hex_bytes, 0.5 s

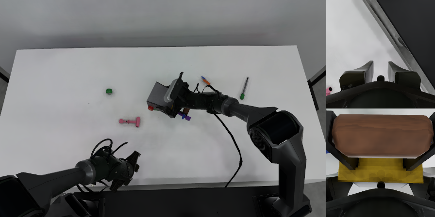R -11 825 379, -75 57 33, -40 1 -92, 87. L -127 849 101, 16 99 3, -54 11 -83, 25. Camera 954, -2 93 38, 100 2 0

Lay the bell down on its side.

8DA7178854A96045FE893800800800800800800BEE
